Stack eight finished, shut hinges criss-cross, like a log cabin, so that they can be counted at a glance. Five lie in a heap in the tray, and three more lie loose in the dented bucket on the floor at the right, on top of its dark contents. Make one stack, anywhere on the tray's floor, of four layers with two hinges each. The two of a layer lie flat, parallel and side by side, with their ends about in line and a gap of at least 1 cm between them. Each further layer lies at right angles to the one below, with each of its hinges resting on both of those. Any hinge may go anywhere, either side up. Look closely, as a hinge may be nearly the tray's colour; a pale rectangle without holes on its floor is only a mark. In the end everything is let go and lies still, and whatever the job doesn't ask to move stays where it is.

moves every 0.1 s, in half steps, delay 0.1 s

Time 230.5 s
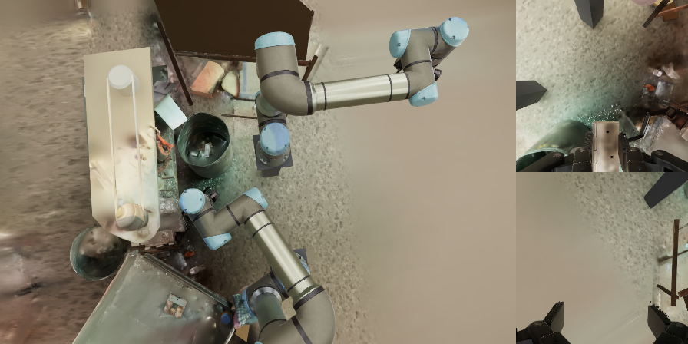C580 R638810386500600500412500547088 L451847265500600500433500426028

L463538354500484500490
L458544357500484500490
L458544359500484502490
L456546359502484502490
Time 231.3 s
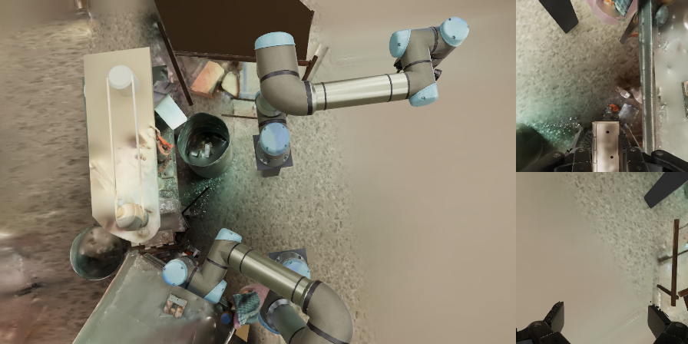C580 R638810386500600500412500547088 L435863213497600501450500413028

L451550362501484504490
L447550364503484505490
L445550363504484503490
L448550370504488503490
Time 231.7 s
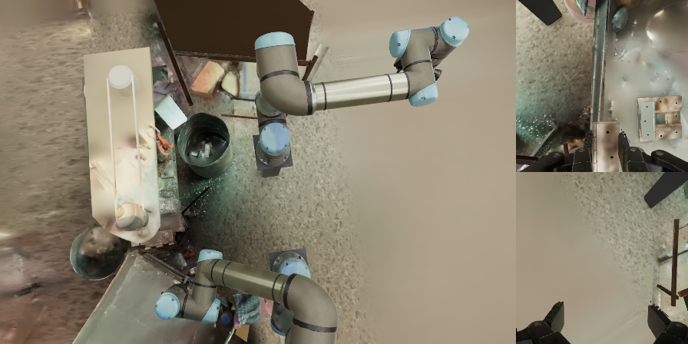C580 R638810386500600500412500547088 L426872188494600503459500409028

L451552379502492502490
L462542411
L472532437
L486516471
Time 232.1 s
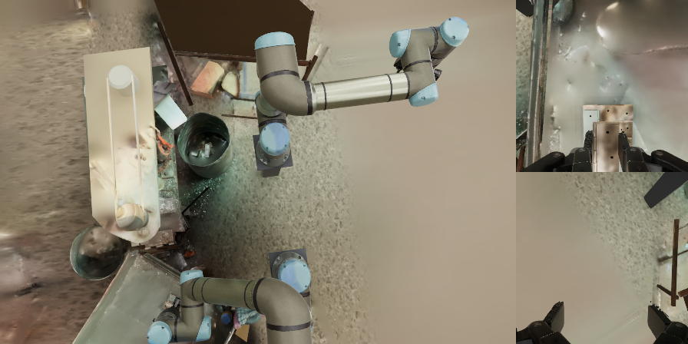C580 R638810386500600500412500547088 L418879170493600503462500407028

L494508487
hold
hold
L495518491
L491538482
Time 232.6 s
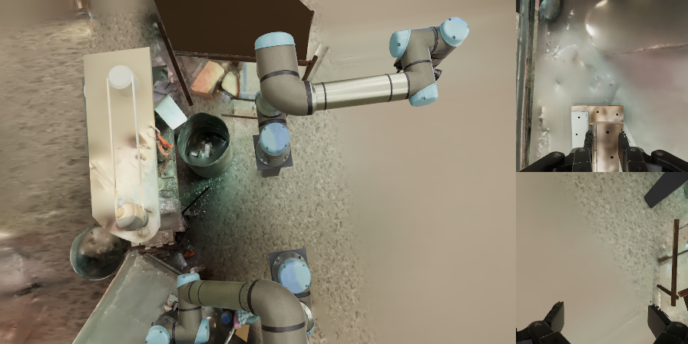C580 R638810386500600500412500547088 L418881169493600503462500407028

L491556478
L492562485
L499548492
L500532498
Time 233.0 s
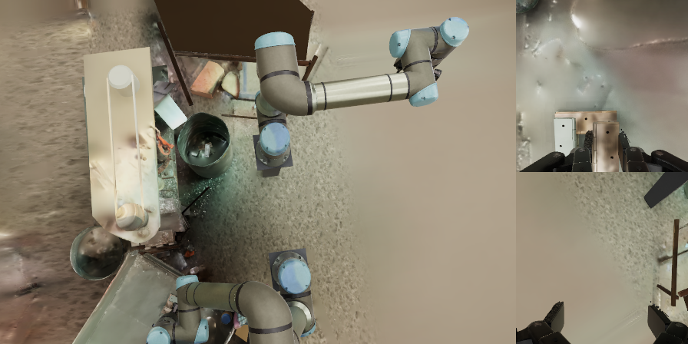C580 R638810386500600500412500547088 L416891165493600503462500407028

L502512500
L502508500
L502502500500500500514
L502502500500500500510
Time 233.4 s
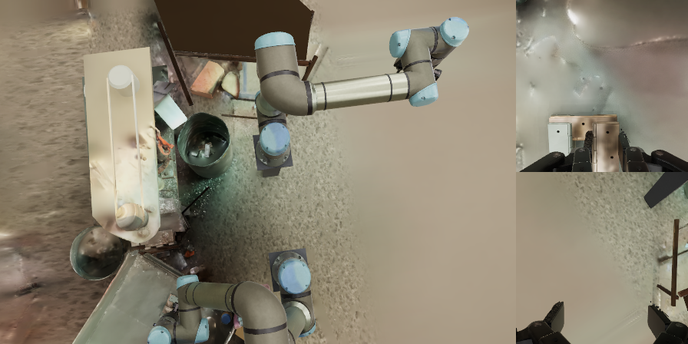C580 R638810386500600500412500547088 L416892165493600503462500407028

L502502500500500500510
hold
hold
hold
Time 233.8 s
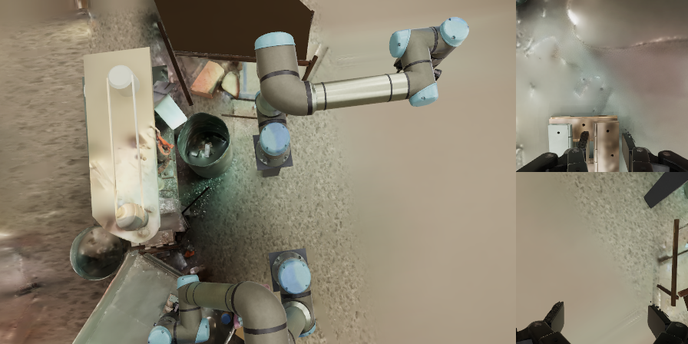C580 R638810386500600500412500547088 L416892165493600503462500407038

hold
L500482500
L500466500
L504436515500502500500
L509422530500506500500
L525424569498514498500
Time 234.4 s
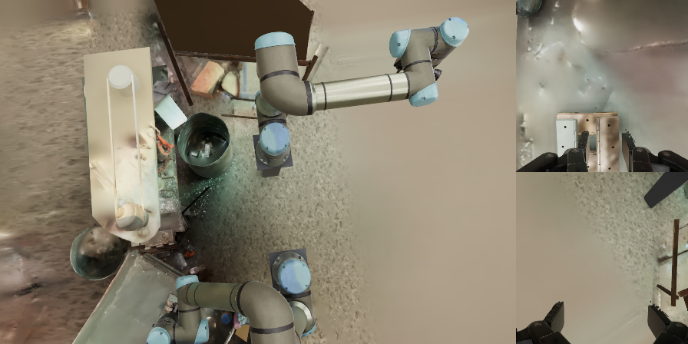C580 R638810386500600500412500547088 L417883168493600503461500408038

L537438597496520497500
L549450621496524497500
L551452624496524497500
L552452628496526497500
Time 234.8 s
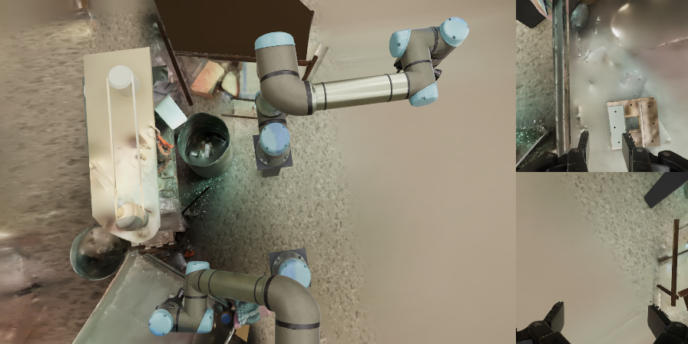C580 R638810386500600500412500547088 L425873187496600502449500414038

L552452628496526497500
L550452630498526498500
L550454630498526498500
L548454629498526498500
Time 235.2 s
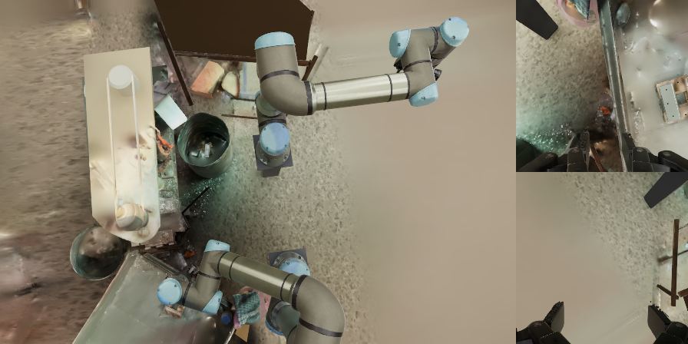C580 R638810386500600500412500547088 L435864211498600501435500424038

L548454629498526498500
L546454629498526498500
L545454633498528498500
L543454633498528500500
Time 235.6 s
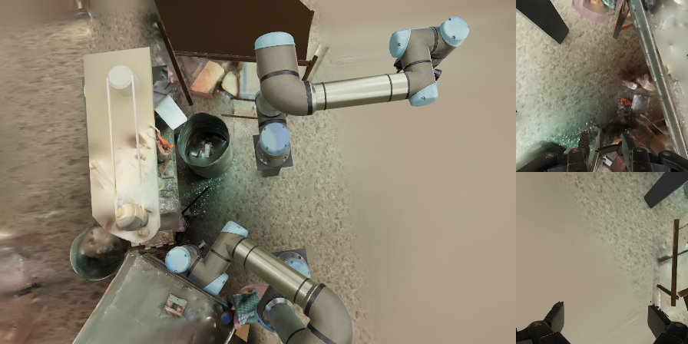C580 R638810386500600500412500547088 L443856235500600500423500436038

L541456632498530500500
L539458634500530500500
L537460634500530500500
L534468637500530500500
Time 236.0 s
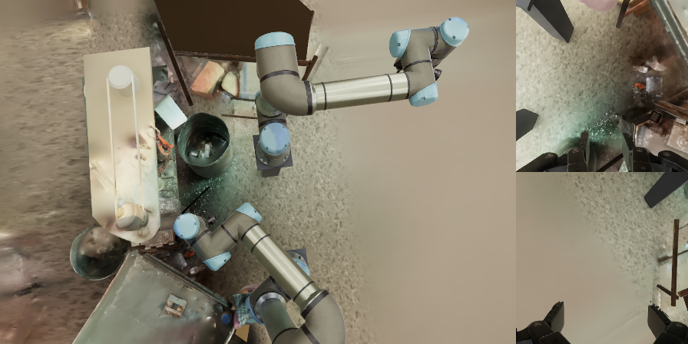C580 R638810386500600500412500547088 L451849259500600500412500452038

L532476639500530500500
L528490640500530500500
L528498642500530500500
L523510644500528500500
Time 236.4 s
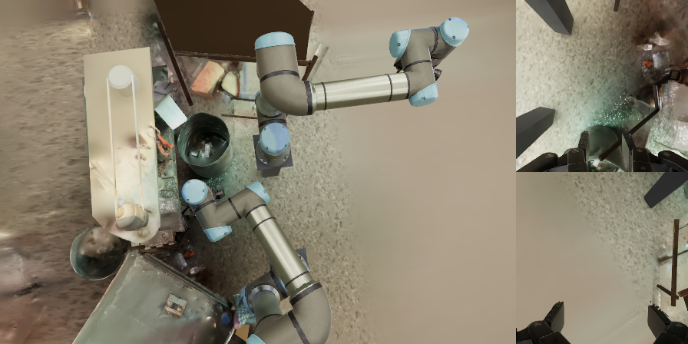C580 R638810386500600500412500547088 L456846285500600500405500469038

L519518645500528500500
L513530642500528500500
L511538642500528500500
L506552637500524500500
